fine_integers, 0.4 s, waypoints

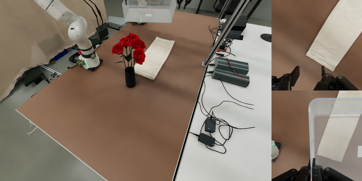R 291 -298 503, 6 3 -100, 92 39 6, 3. L 585 178 374, -6 -4 -100, -80 -59 7, 50. Camera 821 -1088 779, -30 50 -81, 87 49 -2
29083,-29825,50280,17196,25949,911,317,58500,17828,37410,27485,-13858,-490,5010

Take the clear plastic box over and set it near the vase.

30182,-45411,58461,18413,24959,988,31,58795,17791,37181,27446,-13886,-557,5055
